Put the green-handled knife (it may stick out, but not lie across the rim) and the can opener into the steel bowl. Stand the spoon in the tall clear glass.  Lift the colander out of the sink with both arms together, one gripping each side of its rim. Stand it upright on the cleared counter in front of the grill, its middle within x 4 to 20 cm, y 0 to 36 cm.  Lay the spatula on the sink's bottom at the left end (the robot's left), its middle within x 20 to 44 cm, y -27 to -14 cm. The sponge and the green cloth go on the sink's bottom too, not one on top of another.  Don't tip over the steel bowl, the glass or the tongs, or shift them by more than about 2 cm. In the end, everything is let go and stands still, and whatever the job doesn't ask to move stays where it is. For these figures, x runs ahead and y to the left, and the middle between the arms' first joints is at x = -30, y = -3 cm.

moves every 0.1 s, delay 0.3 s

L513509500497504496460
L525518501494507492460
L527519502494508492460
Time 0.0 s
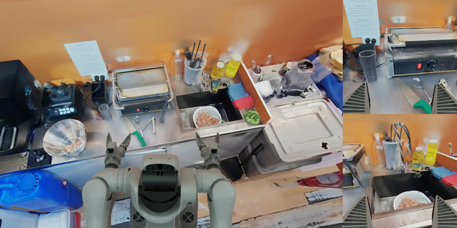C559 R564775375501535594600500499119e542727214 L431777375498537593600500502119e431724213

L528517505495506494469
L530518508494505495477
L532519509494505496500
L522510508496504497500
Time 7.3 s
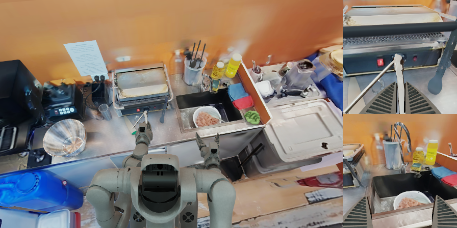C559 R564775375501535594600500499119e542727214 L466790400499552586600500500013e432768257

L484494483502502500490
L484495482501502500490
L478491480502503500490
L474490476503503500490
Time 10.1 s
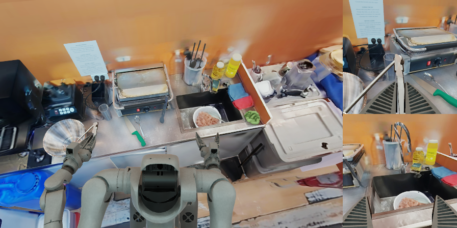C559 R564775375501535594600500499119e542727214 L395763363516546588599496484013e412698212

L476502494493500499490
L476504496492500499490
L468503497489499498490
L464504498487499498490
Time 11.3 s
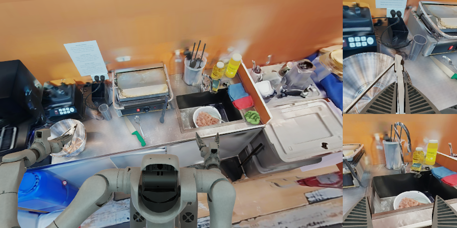C559 R564775375501535594600500499119e542727214 L362763364517575565599485492013e384678237

L491534499493499499490
L490539500493499500490
L492538501496499500490
L497539500
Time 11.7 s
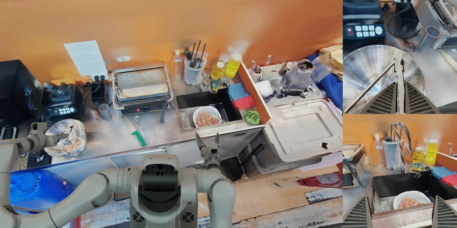C559 R564775375501535594600500499119e542727214 L356770366518583553598481496013e377674250

L497537499
L497524501
L497520501
L497522500
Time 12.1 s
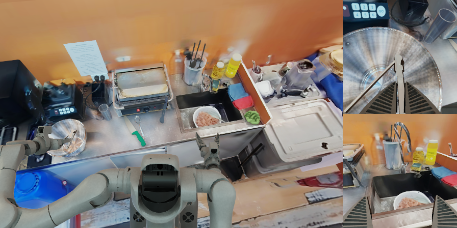C559 R564775375501535594600500499119e542727214 L354786366518585550598481497013e374677256

L497521500
L497517501
L497514500
L497512499
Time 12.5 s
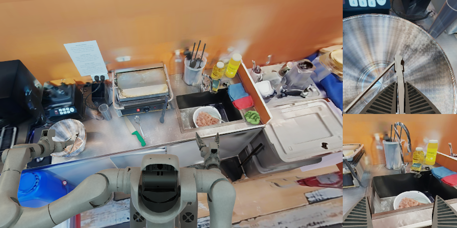C559 R564775375501535594600500499119e542727214 L354794366518585550598481497013e373680258

L497510499
L497508499
L497507499
L497508498
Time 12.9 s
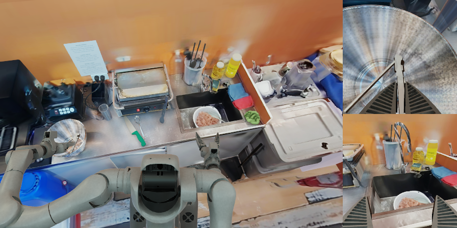C559 R564775375501535594600500499119e542727214 L354798367518584551598481497013e372682259

L497508498
L497507498
L497505499500500501522
L497503498500500501522
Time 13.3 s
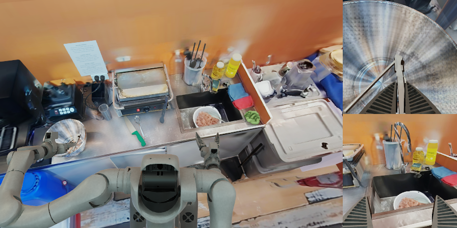C559 R564775375501535594600500499119e542727214 L354801367518584551598481497013e372682260

L497502498500500501519
L498503497
L498503497
L498503497
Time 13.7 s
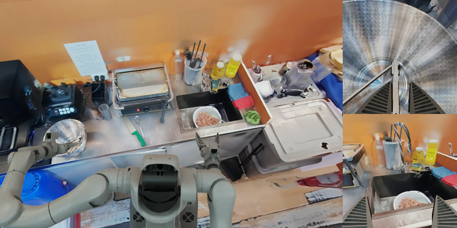C559 R564775375501535594600500499119e542727214 L354801367518584551598482497033e372683260

L498502497
L498502497
L497502497
L497502497
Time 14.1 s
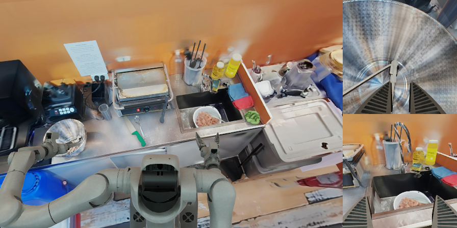C559 R564775375501535594600500499119e542727214 L354801367517584551598482496033e372683260

L497502497
L497502497
L497502497
L498502497
L499502497
L499502498
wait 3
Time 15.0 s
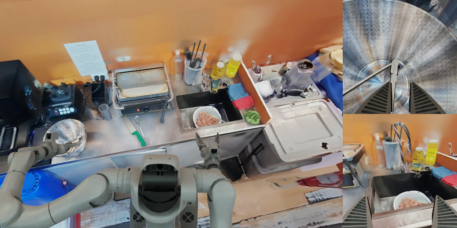C559 R564775375501535594600500499119e542727214 L354802366517584551598482497033e372682259

L500477500
L500453500
L503444497
L504447494
L518452497504500497527
L531457500509500496527
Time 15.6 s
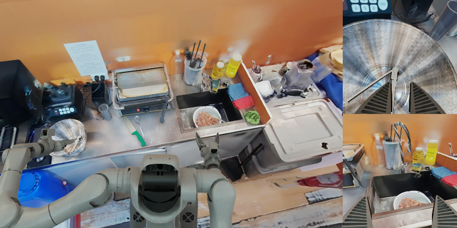C559 R564775375501535594600500499119e542727214 L353786368516584552598483497033e374679255

L534469503512500497515
L533480505512500498500
L534485507512500498500
L522489506509500499500
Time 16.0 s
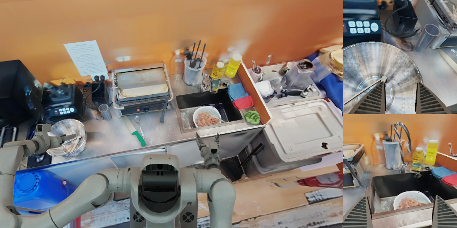C559 R564775375501535594600500499119e542727214 L363769368520578560598480494059e378678245

L523493505508499499500e512518480
L531495506509498499500
L538493507510498498500
L524494505507499499500
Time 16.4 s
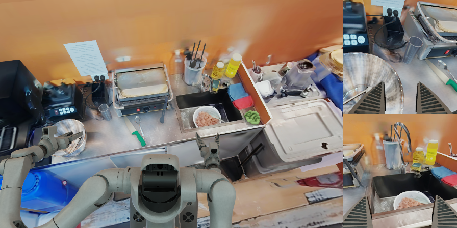C559 R564775375501535594600500499119e542727214 L373766370521569569597479492059e384683235

L524498504506498499500
L531502505506496500500
L537502505507496500500
L525499504505498499500
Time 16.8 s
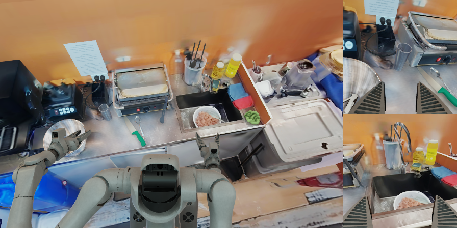C559 R564775375501535594600500499119e542727214 L385765372520562576597478493059e390691227

L523501504504497500500
L529507504503495501500
L536508504504495500500
L523503503503497500500
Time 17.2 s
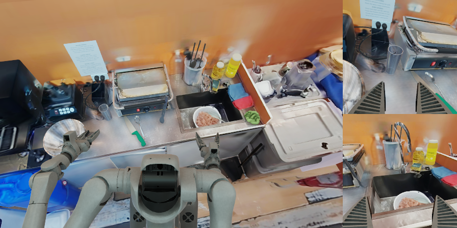C559 R564775375501535594600500499119e542727214 L396767373516556581597478496059e395697222

L522504504503496500500
L528511504502495501500
L534511504503494500500
L522505503502496500500
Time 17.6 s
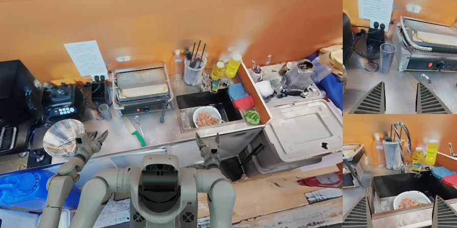C559 R564775375501535594600500499119e542727214 L407772374510554584598479502059e399704220

L520505504502495500500
L526512504501494501500
L531512504501494501500e496527511
L520506504501496501500e493515510
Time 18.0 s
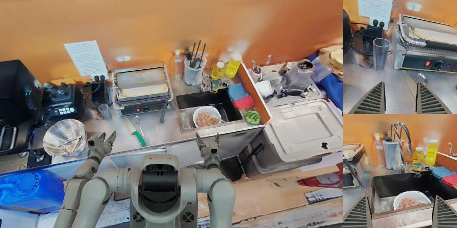C559 R564775375501535594600500499119e542727214 L418777375504553585597479509059e401712220

L521508503501496501500
L526515503500494501500
L529517504500493501500
L518509505500496501500
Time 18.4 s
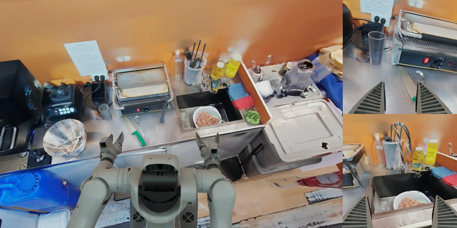C559 R564775375501535594600500499119e542727214 L428783375496552585597481517059e402722224

L517510506500496500500
L524518503499494501500e517541520
L526520504499493501500
L516511505500494501500
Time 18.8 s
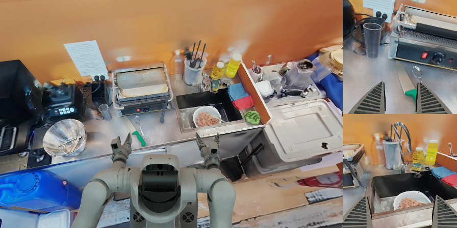C559 R564775375501535594600500499119e542727214 L437789375489554584595481525059e405737230

L512508505500495501500e533522503
L513510504500496501500e539518498
L514513502499496499500
L511510501499497499500
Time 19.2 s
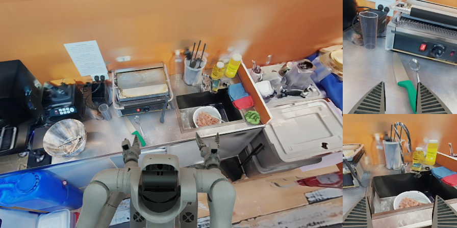C559 R564775375501535594600500499119e542727214 L445795376481554582593484532059e413749235

L508506501499497500500e528505496
L506505501e531502493
L507508499499498499500
L506508498
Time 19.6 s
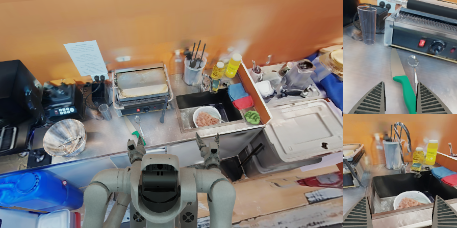C559 R564775375501535594600500499119e542727214 L450798377477554581592485537059e424754235

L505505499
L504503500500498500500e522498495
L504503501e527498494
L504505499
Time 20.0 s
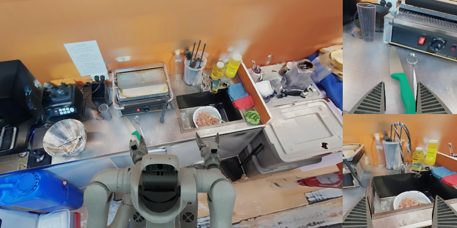C559 R564775375501535594600500499119e542727214 L452801376476555580591484538059e432754234

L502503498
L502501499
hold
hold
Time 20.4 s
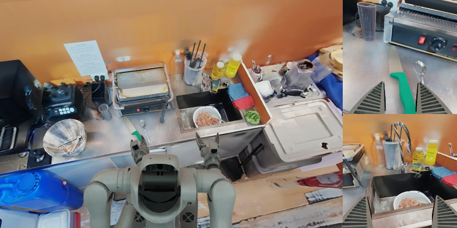C559 R564775375501535594600500499119e542727214 L453802377474555579590485540059e437754232

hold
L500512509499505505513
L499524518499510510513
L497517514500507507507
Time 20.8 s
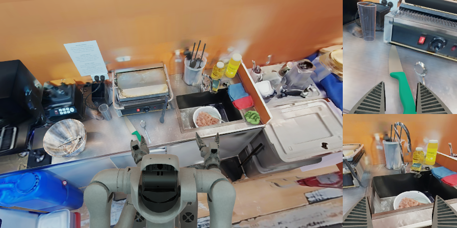C559 R564775375501535594600500499119e542727214 L453802377474555579590484540059e436755233

L497515515500503503500
L495519519500502502500
L496515516
L497508510
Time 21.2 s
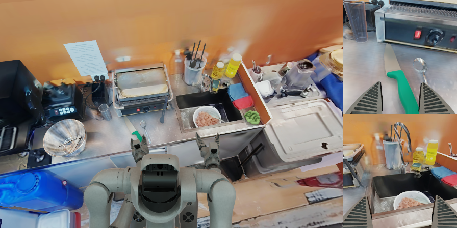C559 R564775375501535594600500499119e542727214 L453809382477554581594493532071e434758237

L498502505501500500460
L498500503501500500460
L499500501500500500460
L499501500500500500461
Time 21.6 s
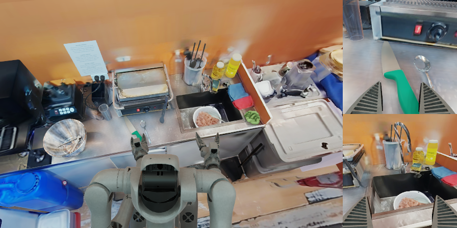C559 R564775375501535594600500499119e542727214 L452814386477553581595494531053e433760241

L499501500500500500461
L499501500500500500461
L501500488
L504500475
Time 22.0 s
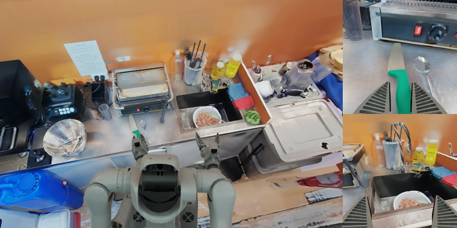C559 R564775375501535594600500499119e542727214 L452813387477553582595493531039e433760240

L506500467e498479475
L504499466e498478475
L498485475501499497490
L490470485502499494490
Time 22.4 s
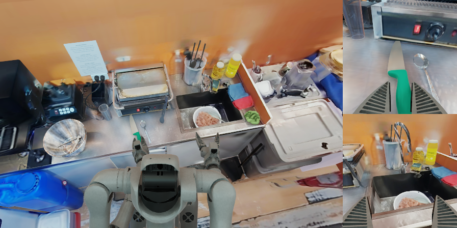C559 R564775375501535594600500499119e542727214 L453813379477553582595494531039e432756235

L485463490503499493490
L484463489503500493490
L491479492502500496490
L497492496
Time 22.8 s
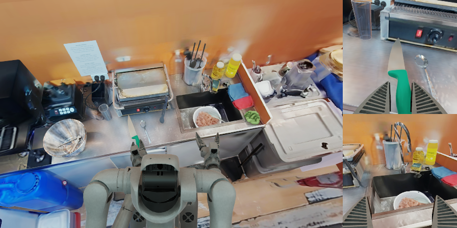C559 R564775375501535594600500499119e542727214 L451804373480552583594486532039e429747227

hold
hold
hold
L485486488499505496490
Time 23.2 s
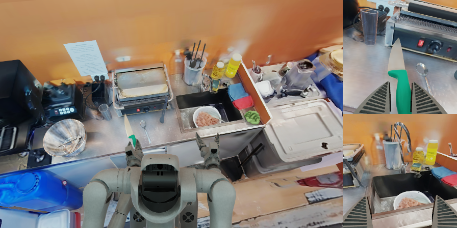C559 R564775375501535594600500499119e542727214 L449799371481551584593482531039e425738222

L470473477498511492490
L467469467496514491490
L471472463494514490490
L470473463494513490490
L466473463494513491490e497401499
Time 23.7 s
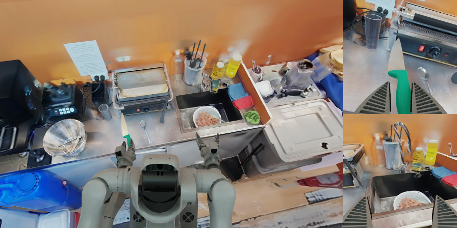C559 R564775375501535594600500499119e542727214 L438789365496553585594474520038e418719216

L461472464493512492490e495409510
L457471466493511492490e495422517
L456471469493509493490e496440519
L457475472492508494490
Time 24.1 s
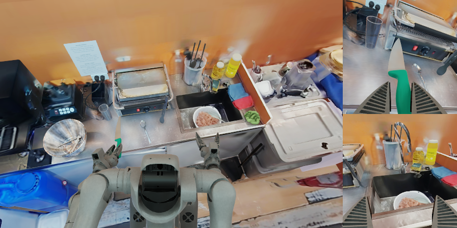C559 R564775375501535594600500499119e542727214 L425776353518557580593463505038e413683213

L457476474492507496490
L456476476492506496490e489484513
L461480481492504497490e491498507
L467482489494502499490
